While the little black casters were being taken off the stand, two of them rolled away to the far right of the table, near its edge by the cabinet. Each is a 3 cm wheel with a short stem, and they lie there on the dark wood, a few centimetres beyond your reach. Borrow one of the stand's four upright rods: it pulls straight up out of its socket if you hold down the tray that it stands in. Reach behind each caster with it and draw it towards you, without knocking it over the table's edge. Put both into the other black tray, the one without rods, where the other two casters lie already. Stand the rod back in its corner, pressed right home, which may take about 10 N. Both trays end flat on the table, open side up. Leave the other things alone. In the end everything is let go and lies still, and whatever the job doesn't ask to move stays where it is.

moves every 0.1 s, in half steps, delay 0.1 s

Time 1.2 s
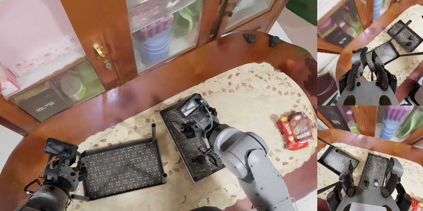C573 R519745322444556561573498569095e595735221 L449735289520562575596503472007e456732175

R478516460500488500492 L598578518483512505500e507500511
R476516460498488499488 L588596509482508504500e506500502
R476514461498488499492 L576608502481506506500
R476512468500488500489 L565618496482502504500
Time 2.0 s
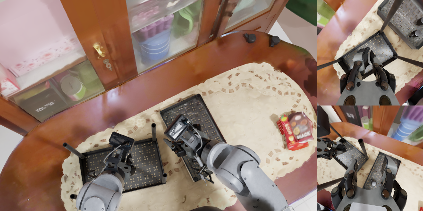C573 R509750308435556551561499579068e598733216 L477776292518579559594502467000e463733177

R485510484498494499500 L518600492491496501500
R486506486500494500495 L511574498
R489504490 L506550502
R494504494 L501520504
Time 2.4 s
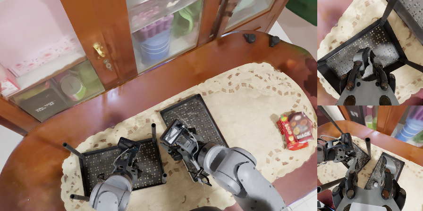C573 R506751305433556548558499581062e598733216 L480794291516582555595501469000e465733178

R497504497 L500506500
hold
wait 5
R488500509500500500493 L502510501
R477498517500500500493 L502520501
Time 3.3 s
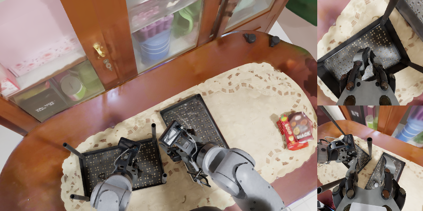C573 R505752305433557548558499582060e597733217 L480796292516582555595502469000e465733179

R459494530500500500484 L499530496
R448492538500500500488 L499532491
R451490535502498501486 L497530484
R461492526502498501492 L496528477
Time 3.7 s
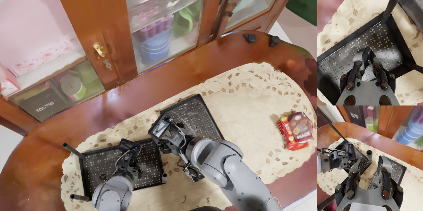C573 R498751310433557548558499582043e591736223 L480801291517581556595502469000e465733179

R480496514 L496526477
R494496506 L496526477
R499498502500500500464 L496526475
R500500500500500500464 L496526475493500502500
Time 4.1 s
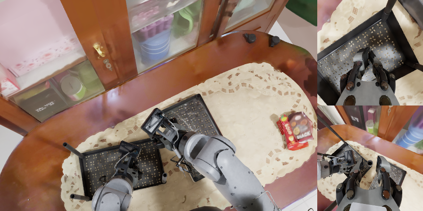C573 R494751313433557548557499582030e587737227 L480802291517580558595502469000e465733178

R500500500500500500477 L496526475493500502500
R500500500500500500487 L496526475493500502500
R500500500500500500487 L496526475493500502500
R500500500500500500487 L496526475493500502500
L496526475493500502500
L496526475493500502500
L496526475493500502500
L496526475491500501500
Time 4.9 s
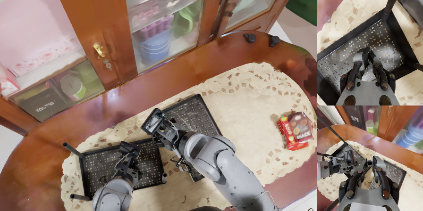C573 R494751313433557548557499582014e587737227 L480802291517580558595502469000e465733178

L496526475491500501500
L496526475491500501500
L496526475491500501500
L496526475491500501500
R501496503 L496526475493500502500
R502492505 L496526475493500502500
R502482507501500503490 L496526475491500501500
R499472508 L496526475491500501500
R500462506 L496526475491500501500
R501454504 L496526475491500501500
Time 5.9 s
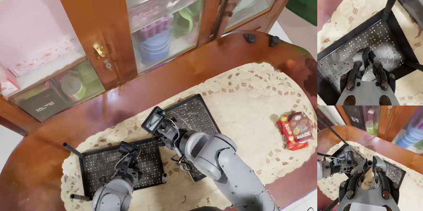C573 R494748313433557547557499582014e587737228 L480802291517580558595502469000e465733178

R501460503 L496526475491500501500
R499464502500502500490 L496526475493500502500
R500478500 L496526475493500502500
R497486501 L496526475491500501500
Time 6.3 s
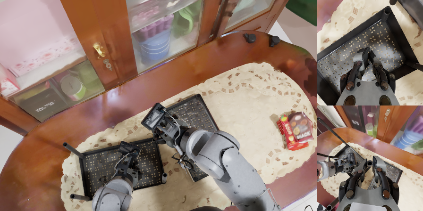C573 R494742314433557548558499582014e585737230 L480802291517580558595502469000e465733178

L496526475491500501500
L496526475491500501500
L496526475491500501500
L496526475491500501500
L496526475493500502500
L496526475493500502500
R518496515505496493490 L496526475491500501500
R538492531510492484490 L496526475491500501500
R567490556517486472490 L496526475491500501500
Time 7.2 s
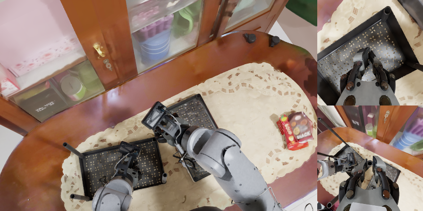C573 R496741315434558547556496583014e586737233 L480802291517580558595502470000e465733178

R584492573521482465490 L496526475491500501500
R598502589524482462490 L496526475491500501500
R602516588525482460490 L496526475493500502500
R606530590526482458490e581456557 L496526475493500502500
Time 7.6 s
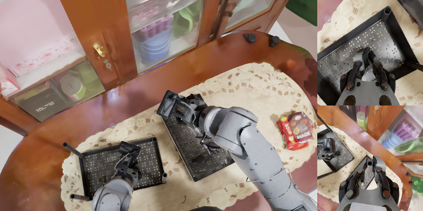C573 R513740329442566548540471587014e596733246 L480802291517580558595502470000e465733178

R605538587524482458490e580450550 L496526475491500501500
R607550586524482458490 L496526475491500501500
R603556584523482460490 L496526475491500501500
R605568581519482458490 L496526475491500501500
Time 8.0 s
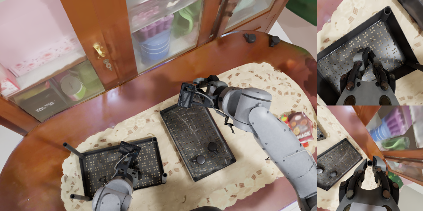C573 R532748346454571554515447583014e610724255 L480802291517580558595502470000e465733178

R602574576519482458490e563434538 L496526475491500501500
R600576575521482459490e556432539 L496526475493500502500
R605580574519482458490 L496526475493500502500
R599584572519484460490 L496526475491500501500
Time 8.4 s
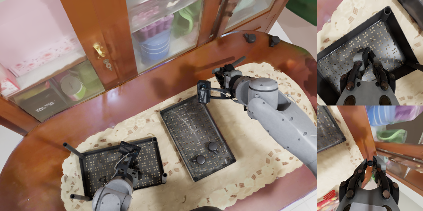C573 R549760361465573559491434575014e620714261 L480802291517580558595502470000e465733178

R595586573520484463490 L496526475491500501500
R589586566517484466490 L496526477491500501500
R587584564515486465490 L496526477491502501500
R567566550511490474490 L496526475493502502500
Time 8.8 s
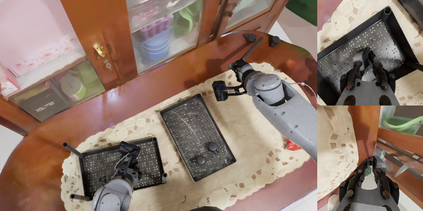C573 R570779377478570567460430560014e619709268 L480802291517580558595502469000e465733178

R546550536508492484490 L496526477493500502500
R523526519505496491490 L496526477493500502500
R509510503 L496526475491500501500
L496526475491500501500
